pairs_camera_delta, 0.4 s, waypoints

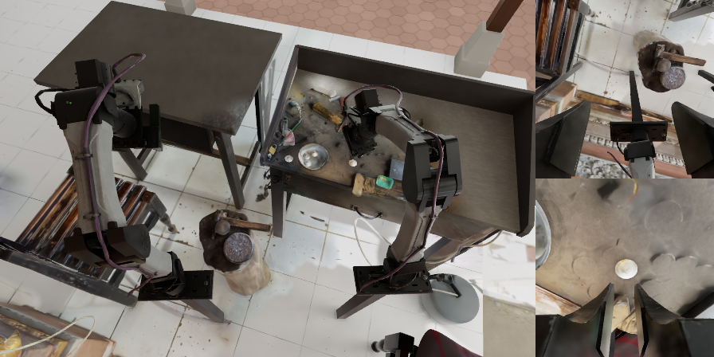R 292 -81 1052, -7 19 98, 95 -27 13, 22. L -313 -80 777, 3 3 100, 100 -2 -3, 87. Camera 929, -2 -50 -87

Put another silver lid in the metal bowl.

R: position x=+2 y=+10 z=+23 rotation rx=-1.0 ry=+0.1 rz=+0.0 grip=+1 | L: position x=+0 y=+0 z=+0
